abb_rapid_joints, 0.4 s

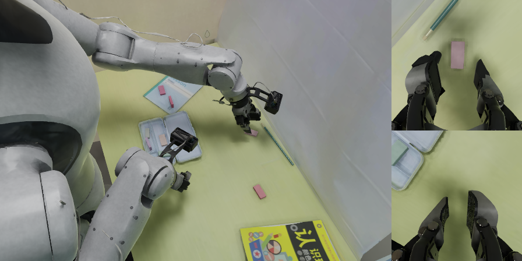R joints -98 -68 55 -130 -86 8 77, 257 -62 85, 38 27 -88, 57 -82 -1, 23. L joints 39 -84 -46 -56 61 -12 -59, 548 46 47, 33 -26 -91, -68 -74 -3, 39. Camera 149 -425 859, 23 53 -82, 92 -39 0
T_ROB_R: MoveAbsJ [-98.0,-68.4,54.7,-130.4,-85.9,7.8,77.2], vmax, fine, tool0;
T_ROB_R: g_MoveTo 23.0;
T_ROB_L: MoveAbsJ [39.4,-84.5,-45.8,-55.6,60.9,-12.1,-59.3], vmax, fine, tool0;
T_ROB_L: g_MoveTo 39.3;

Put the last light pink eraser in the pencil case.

T_ROB_R: g_MoveTo 21.5;
T_ROB_L: MoveAbsJ [37.2,-85.8,-45.1,-51.7,61.2,-14.2,-58.0], vmax, fine, tool0;
T_ROB_L: g_MoveTo 39.0;
